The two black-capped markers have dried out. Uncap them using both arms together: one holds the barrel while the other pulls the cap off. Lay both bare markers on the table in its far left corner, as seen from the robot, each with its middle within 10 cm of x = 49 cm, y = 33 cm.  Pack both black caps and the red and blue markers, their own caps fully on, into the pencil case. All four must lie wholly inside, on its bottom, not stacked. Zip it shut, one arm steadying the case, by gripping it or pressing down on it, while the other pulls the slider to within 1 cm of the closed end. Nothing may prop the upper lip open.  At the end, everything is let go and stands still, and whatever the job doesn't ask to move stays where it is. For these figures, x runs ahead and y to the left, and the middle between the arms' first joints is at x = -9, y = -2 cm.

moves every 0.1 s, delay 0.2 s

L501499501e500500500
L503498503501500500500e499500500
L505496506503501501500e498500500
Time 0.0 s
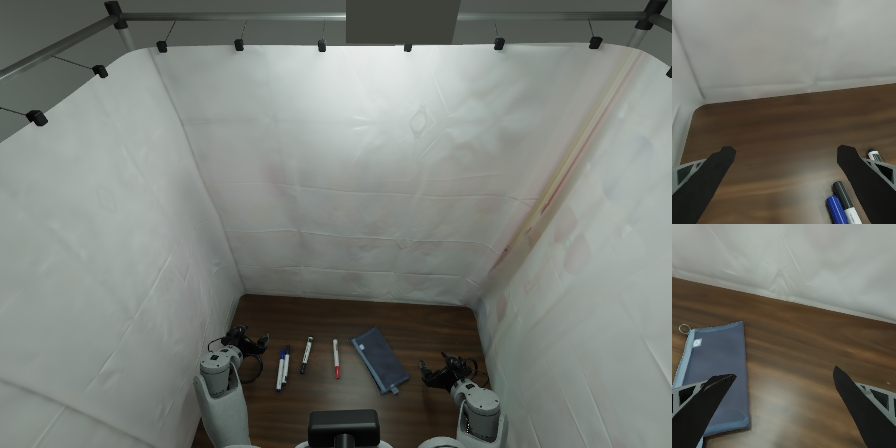C546 R577769357477558578596503527082e566754234 L428769383520560578597499475082e443762265

L508494509503501502500e496499500
L511493511503501502500e494499500
L515491513505501502500e494499500
L517490514506501501500e494499500
L520491513505501501500e492499500
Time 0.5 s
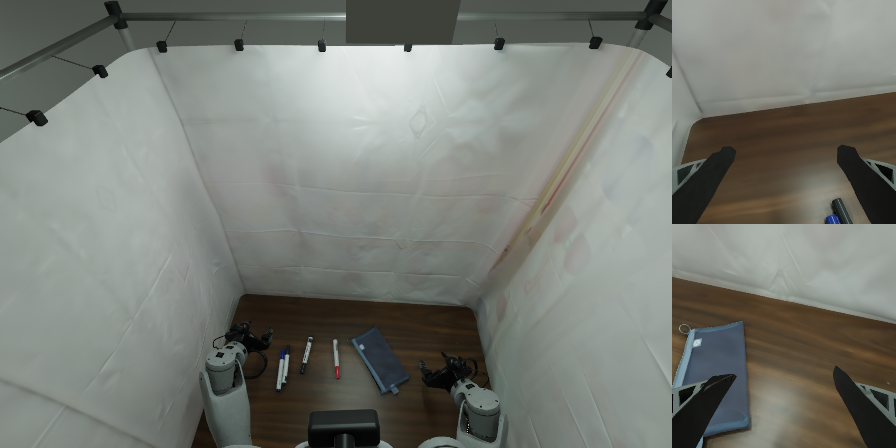C546 R577769357477558578596503527082e566754234 L431766387519556581597503475082e441762265

L522491513505501501500e491498500
L525492512505501500500e491498500
L526494511505500500500e490498500
L527497509504500499500e490498500
L528500506502500498500e489497500
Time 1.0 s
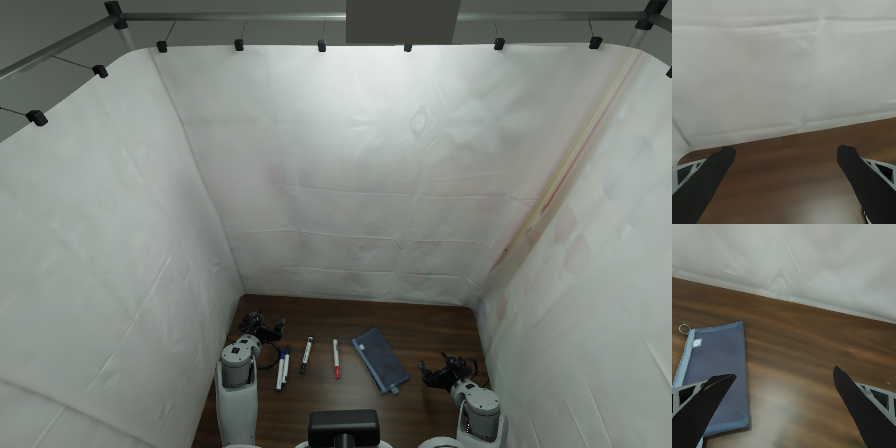C546 R577769357477558578596503527082e566754234 L442760395519547586597506476082e437761265

L527503503501499498500e489497500
L527507500500499498500e489497500
L526511497498498498500e490497500
L524515494496498498500e490497500
L524519491495498498500e489497500
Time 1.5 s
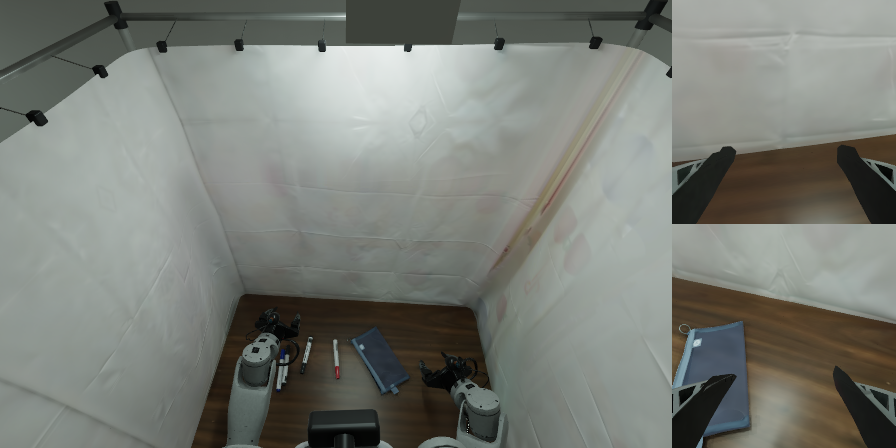C546 R577769357477558578596503527082e566754234 L455761397518543588598502479082e432760265

L521522488494497499500e489496500
L520525485493497500500e490496500
L517526482492497500500e491496499
L515528480491498501500e491497499
L512528479491498502500e491496499
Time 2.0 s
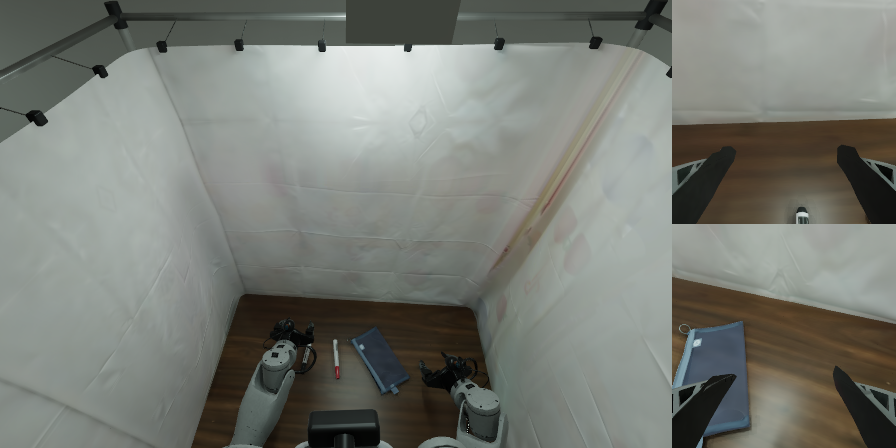C546 R577769357477558578596503527082e566754234 L465772392513552584599497486082e428758265

L509527478492498502500e492497499
L507525478492498502500e493497498
L505524478492498502500e494497499
L504520481493498502500e495498500
L502517484494499502500e496498500
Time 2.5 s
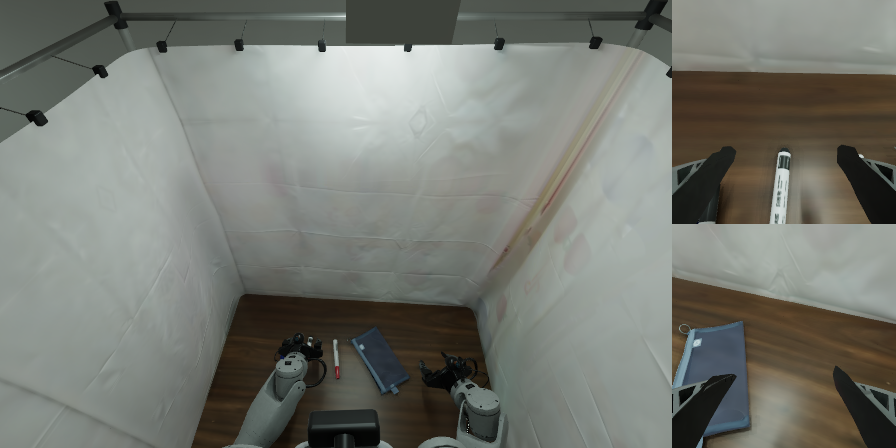C546 R577769357477558578596503527082e566754234 L470786381508565576600498492082e424757264

L502512488496500502500e497498500
L500507493e498499500
L501503497e499499500
hold
hold
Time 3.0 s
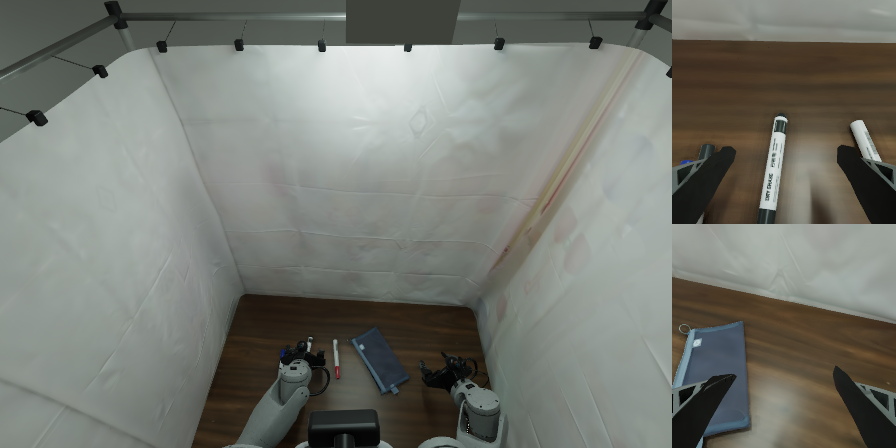C546 R577769357477558578596503527082e566754234 L471792375505570571600500493082e422756264

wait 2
Le489495508
Le478489516
L498499501e474485521
Le474482523
L498501499e473479526
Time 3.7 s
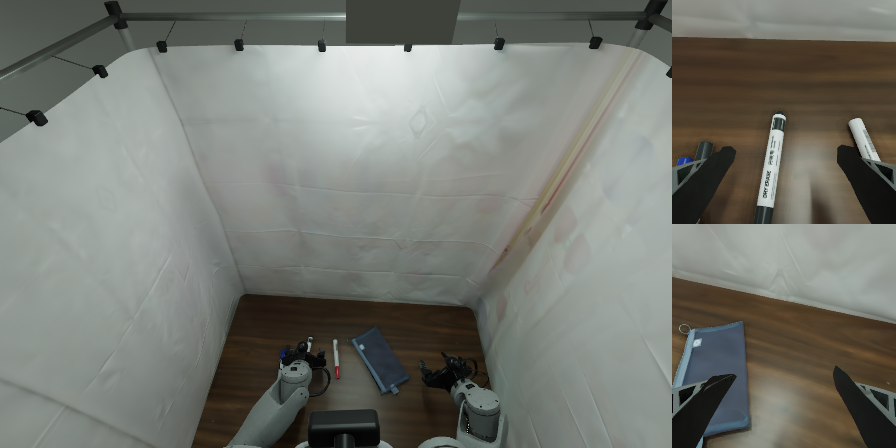C546 R577769357477558578596503527082e566754234 L472792375505570571600499493082e417753268

L497501499e473476528
L495502499e473473530
L494502498e474471531
L492503498e476469532
L492503498e478467532
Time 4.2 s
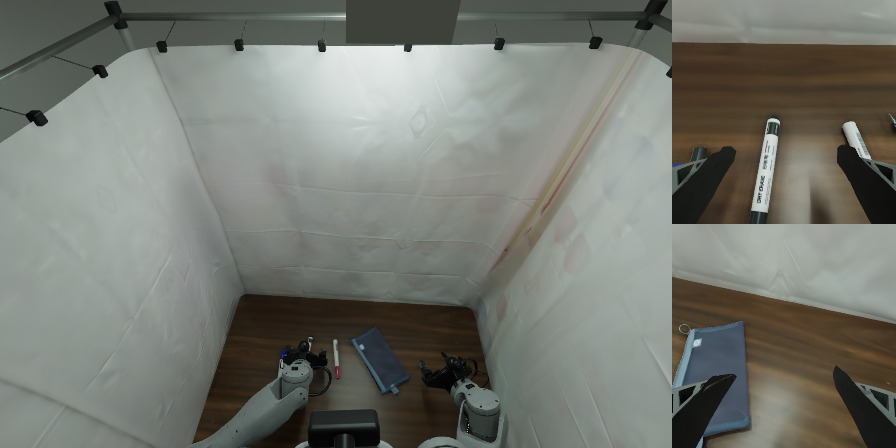C546 R577769357477558578596503527082e566754234 L473791375507570571600499492082e408745278

L491503499e481466533
L491503499498498501500e484464533
L490503499499498501500e486463533
L489503500500497501500e489462532
L489503499499497502500e492462532
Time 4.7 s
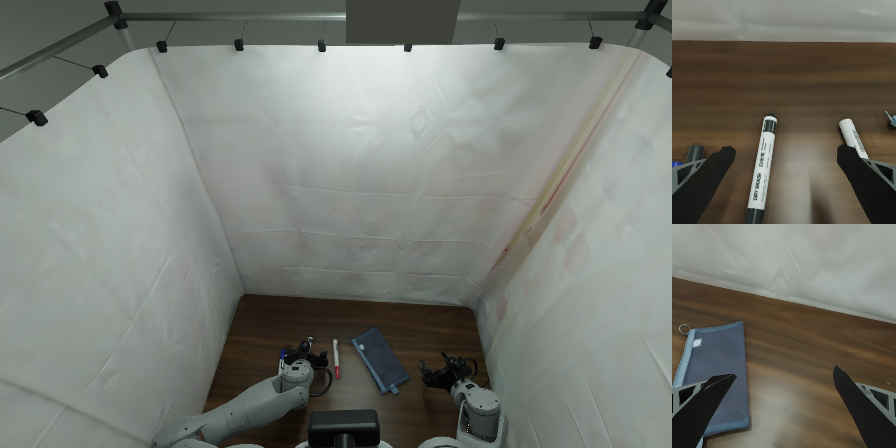C546 R577769357477558578596503527082e566754234 L474791375507570571600499491082e401734290

L490502500e494460533
L490502500e497457534
L490502500e499454535
L490502501e503452537
L490501501e506450537
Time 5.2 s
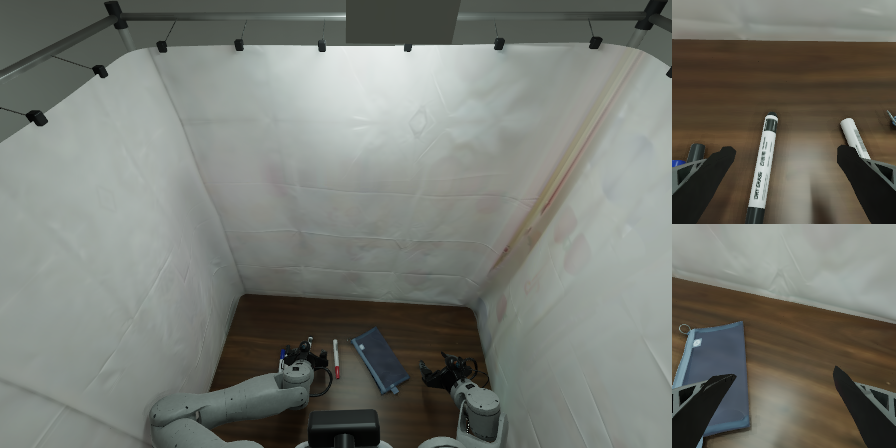C546 R577769357477558578596503527082e566754234 L474792374506570571600499492082e399722301

L490500501e510449537
L486500502e513447536
L484500503500498502500e516446535
L480499504501497503500e519446533
L482499505501497503500e523447532
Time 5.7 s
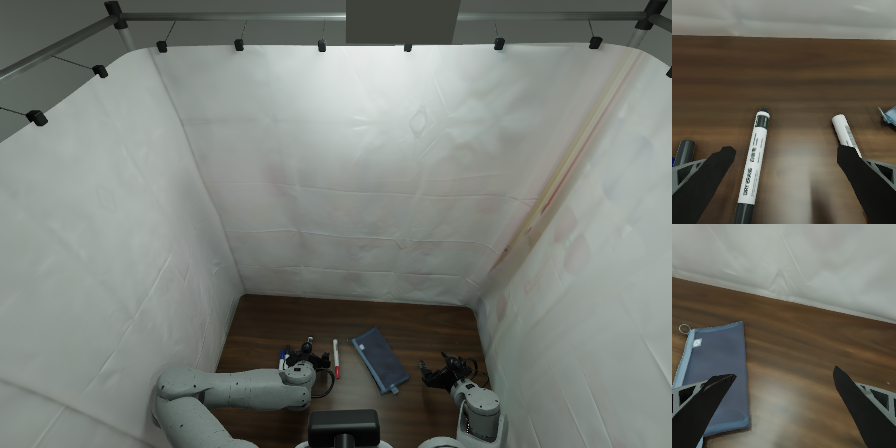C546 R577769357477558578596503527082e566754234 L476792374508571570600497491082e402710312

L484498504501498503500e525451529
L485497505501498503500
L486497505501498502500
L485500503501497501500
L484502502500497502500
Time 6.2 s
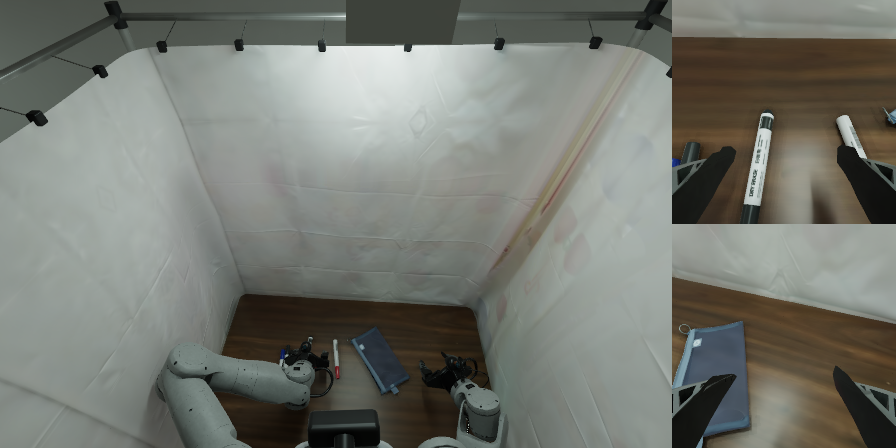C546 R577769357477558578596503527082e566754234 L475792374508571570600499491082e407697321

L484502501500497502500
L484501502501496501500
L487501502501498502500
L489503499
L493501500
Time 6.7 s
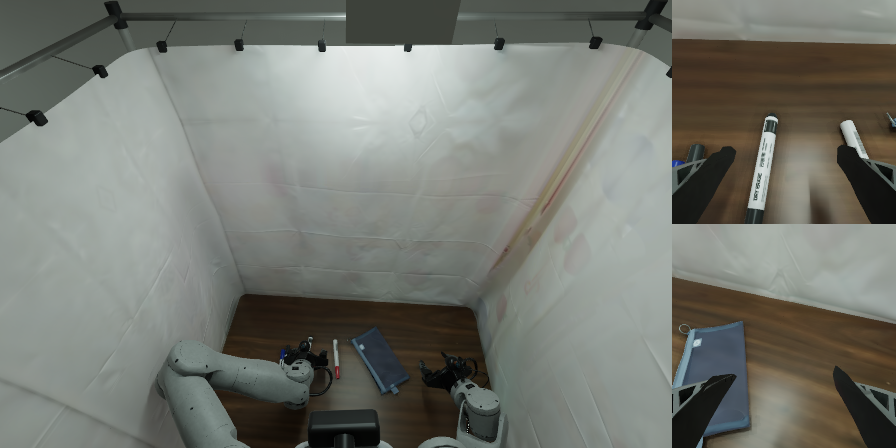C546 R577769357477558578596503527082e566754234 L473791375506570571600498493082e408695322

L496501500
L498501499
hold
hold
hold
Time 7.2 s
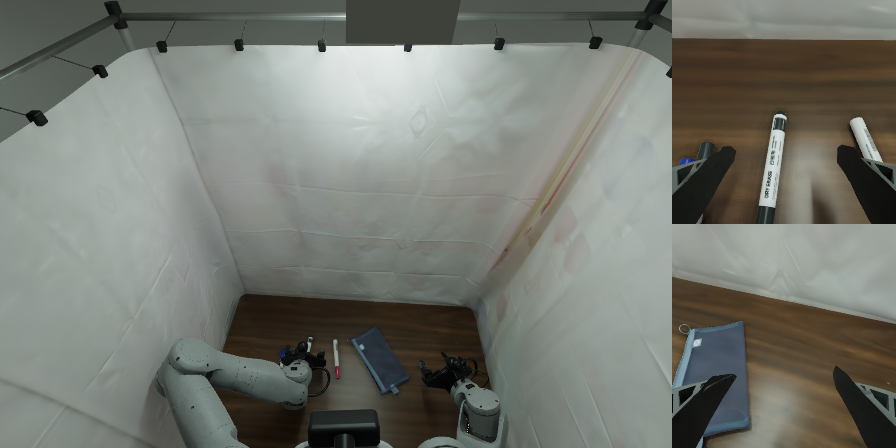C546 R577769357477558578596503527082e566754234 L471792375505571571600500493082e409694322

hold
L499507503492502501460
L497513506485505502460
L494510514485505501462
L494511513485505502481
L495513513487504502493
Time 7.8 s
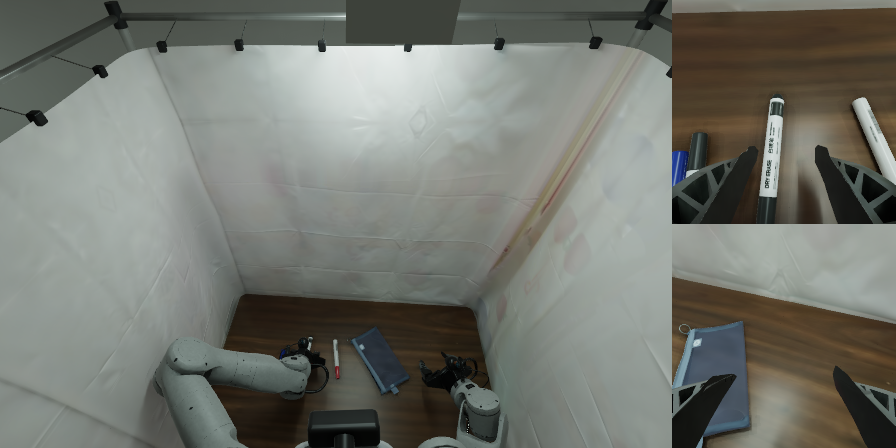C546 R577769357477558578596503527082e566754234 L471797374507581558599500487043e409692322

L498515512490503501500
L499519510495501501500
L501522507
L502517502
L500510500
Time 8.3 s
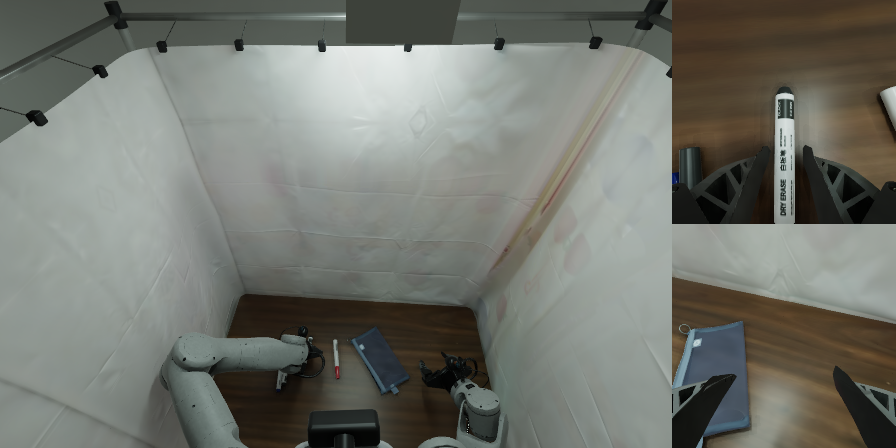C546 R577769357477558578596503527082e566754234 L469805380508590542598500482031e412691325

L500504500500501500470
L500502500499501500470
L499501500499500500484
L499501500500500500486
L499501500500500500486
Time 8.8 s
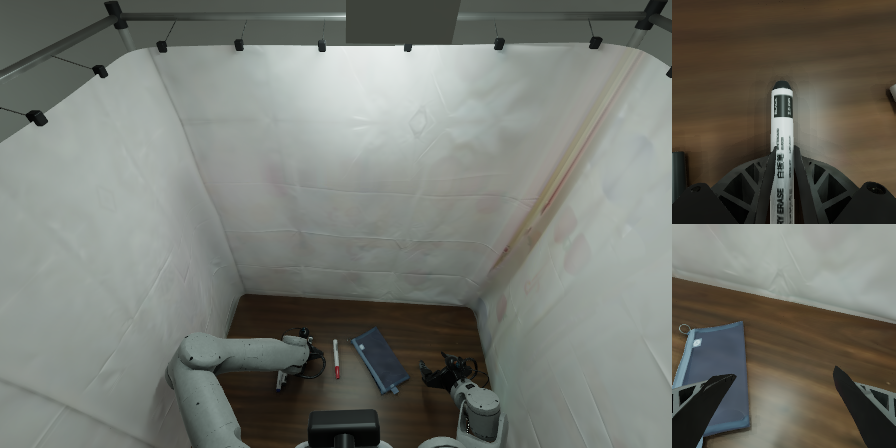C546 R577769357477558578596503527082e566754234 L470808380508591541598500481015e413693326

L499501499500500500486
L502483500500497499490
L505465501500495498490
L515467508502490496490
L520481510503485494490
L524493505502485493490
L524497503502485493490
